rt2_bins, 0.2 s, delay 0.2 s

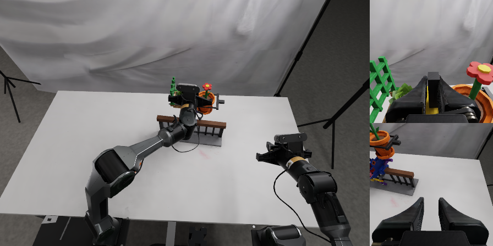R 254 -264 300, 80 11 -58, 14 -99 0, 22. L 485 18 308, 97 -5 -22, -5 -100 0, 14. Camera -98 10 910, 57 4 -82, 6 -100 0

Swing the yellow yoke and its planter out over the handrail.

0 128 128 128 128 128 128 198 140 128 121 128 128 128 255
